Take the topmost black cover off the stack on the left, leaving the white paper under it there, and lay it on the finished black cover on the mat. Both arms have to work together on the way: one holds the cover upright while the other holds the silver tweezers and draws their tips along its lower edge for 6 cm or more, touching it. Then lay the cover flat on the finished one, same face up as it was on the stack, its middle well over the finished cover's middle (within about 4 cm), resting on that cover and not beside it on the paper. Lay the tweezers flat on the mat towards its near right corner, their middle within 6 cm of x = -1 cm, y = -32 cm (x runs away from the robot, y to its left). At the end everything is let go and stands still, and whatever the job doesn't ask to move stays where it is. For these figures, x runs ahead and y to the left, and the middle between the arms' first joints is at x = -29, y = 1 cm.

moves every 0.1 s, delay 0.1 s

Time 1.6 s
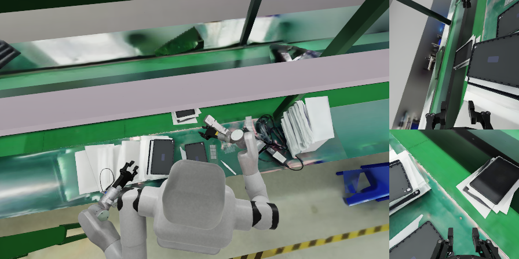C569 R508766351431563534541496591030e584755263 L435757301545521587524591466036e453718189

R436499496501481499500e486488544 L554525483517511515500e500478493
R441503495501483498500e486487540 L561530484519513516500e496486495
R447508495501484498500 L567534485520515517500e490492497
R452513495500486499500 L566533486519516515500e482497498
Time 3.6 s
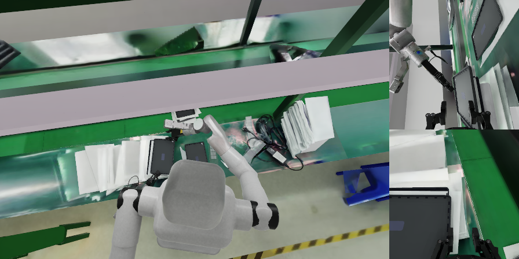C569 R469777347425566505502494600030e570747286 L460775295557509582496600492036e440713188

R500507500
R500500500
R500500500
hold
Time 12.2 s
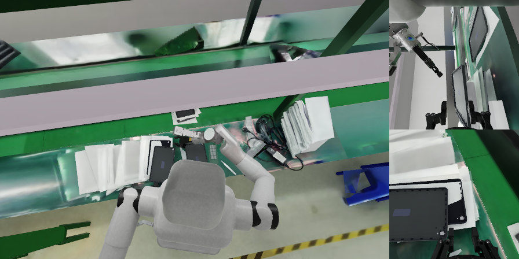C569 R487769335425564516516494599029e593745274 L457780281557503582499600497036e429708190

R570510485498518500500 L493513501503500498500
R569514483498517500500 L496511500502501498500
R568517481498517500500 L497507500
R568522479497517500500 L499504500
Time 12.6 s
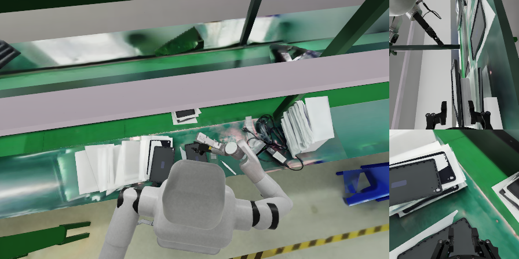C569 R514772329430563534540496592029e608743247 L455783281557498582502600501036e427713192

R566525477497517500500 L500502499
R567528475496516499500e516466427 L500502499
R566529473496516499500e510462432 L500502499
R560532473496514500500
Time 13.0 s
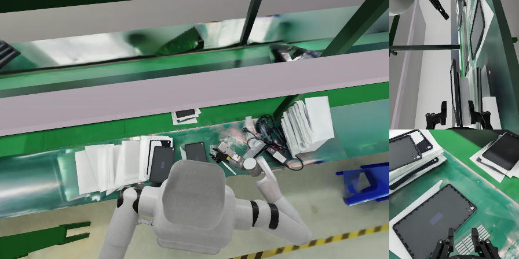C569 R542780319439562550562498579029e615730218 L455783281557498582502600501036e426714192

R555536472496511500500 Le494499502
R544538477496508499500 Le494499502
R534538480497505498500
R522527489
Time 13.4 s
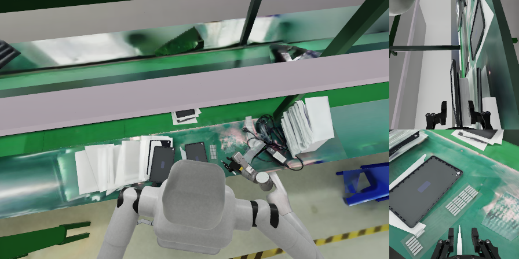C569 R556793311443563553568500573029e615722207 L455783281557498582502600501036e425714192

R515519494
R507509498
R503504499
R502501500
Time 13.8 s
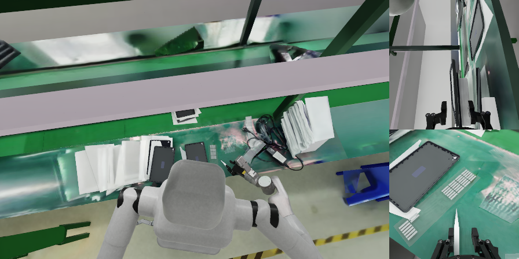C569 R559796310444563553569500572029e615721205 L455783281557498582502600501036e425714192

R502501501
R502501501
R502501501
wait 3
R500501500 L500500502
R500502499 L500500503
R499503498 L500499504501500499500
R499504497 L501498505
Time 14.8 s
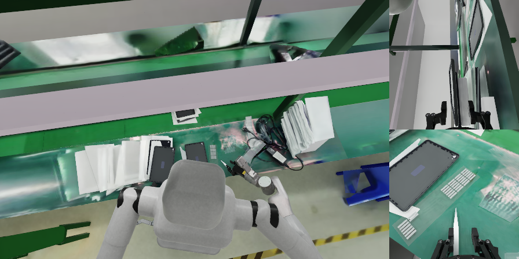C569 R559797309445564554569499572029e614721205 L455784281557499582502600500036e425714192

R499503497 L501498504
R499503497 L501499504
R498504497 L500499505501500499500
R498505496 L500498505
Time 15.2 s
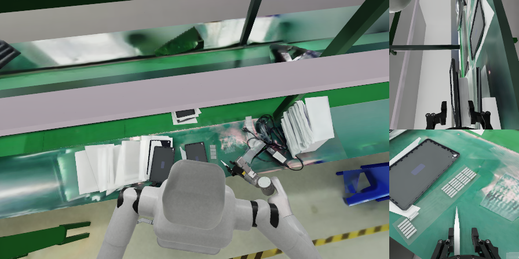C569 R559798309445564554569499572029e614721205 L455784283557498582503600501036e425715193

R499504497 L500499505
R499503497 L501499504502500500500
R499503497 L501498504
R499504496 L501499504e494502503
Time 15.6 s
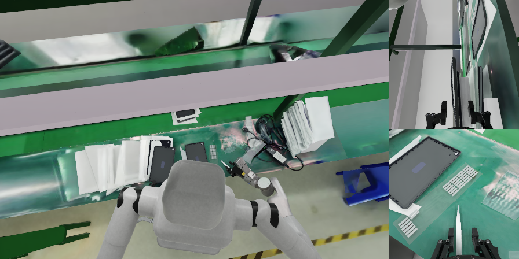C569 R558799308444564554569499572029e614722205 L455783284557496582503600502036e425716193

R499504496 L500499505e494502503
R498504496 L501499504501501499500
R498504497 L501499504
R499503498 L500499504
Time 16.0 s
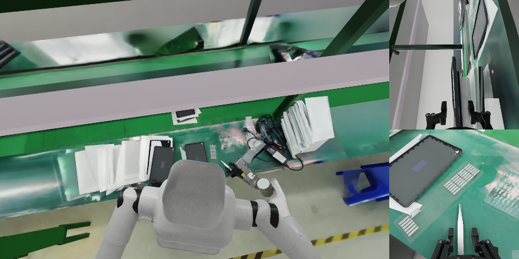C569 R558800307444564554569500572029e614722204 L455783285557496582503600503036e423717194

R500503499 L500498505
R499502499 L500499505
R499503499 L500498505502500499500
R499502499 L500499505
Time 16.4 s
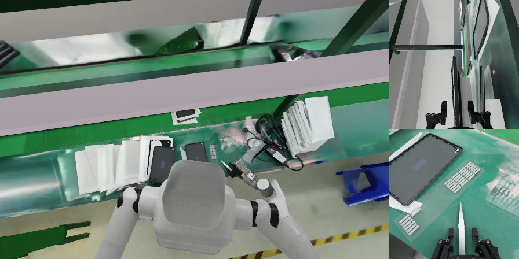C569 R558801307444564554569500572029e613722204 L455783287557495582504600504036e423717194

R500502500 L500499504
R499502500 L500499504
R499503499 L501499505
R499503499 L501498505
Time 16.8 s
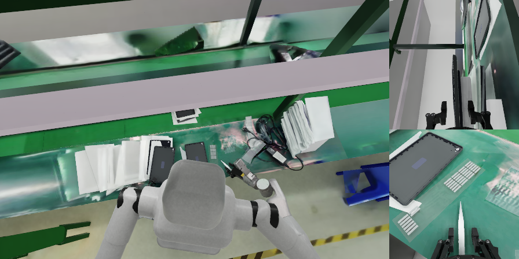C569 R558802307444564554569500572029e613723204 L455783288557494582504600504036e423718195

R499502499 L500498504e494502503
R499502500 L500499503e494501503
R499503500
R500504499
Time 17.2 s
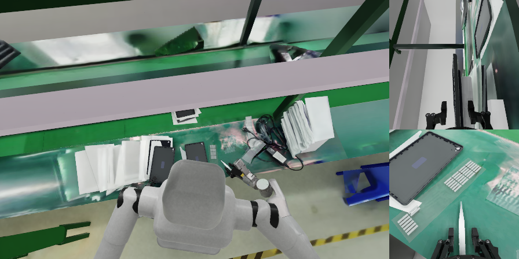C569 R558802307444563554569499572029e613723205 L455783289557494582504600504036e422718196

R500506498
R500500500 L500500500
R500500500500500500500
hold
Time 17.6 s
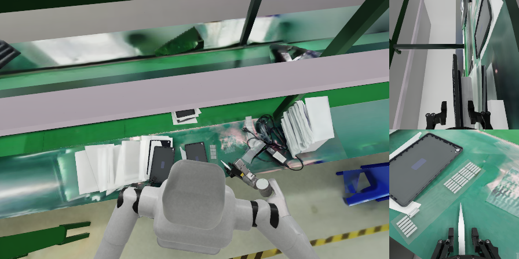C569 R558802308444563554569499572029e613724205 L455783289557494582504600504036e422719196

hold
R499501499500500500471 L500500500500500500464
R499502499500500500471 L500500500500500500464
R499502499500500500482 L500500500500500500477
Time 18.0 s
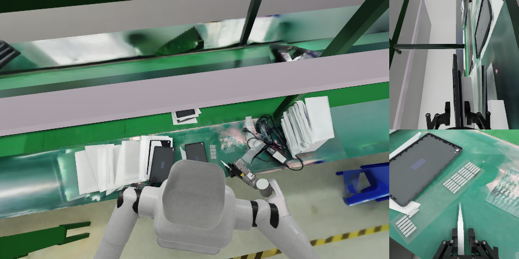C569 R558803308444563554569499572008e613724205 L455783289557493582505600505006e422719196

R500501499500500500492 L500501500500500500494
R500501499500500500493 L500501500499500500494
R500501499500500500493 L500501499499500500494
hold
